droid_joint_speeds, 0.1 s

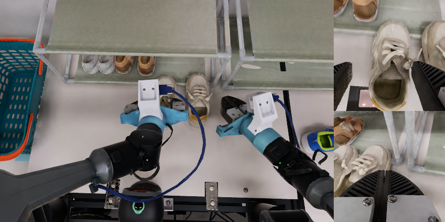R joints 2 75 -14 -47 -32 43, 301 -181 235, 75 43 -51, 37 -90 -22, 0. L joints -64 100 -58 52 43 -102, 295 11 224, 63 -5 -77, 4 -99 10, 79. Camera 88 -18 846, 29 0 -96, 3 -100 0

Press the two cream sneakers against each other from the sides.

[0.00, 0.00, 0.00, 0.00, 0.00, 0.00, 1.00, 0.15, -0.23, 0.04, -0.28, -0.13, 0.96, 0.60]
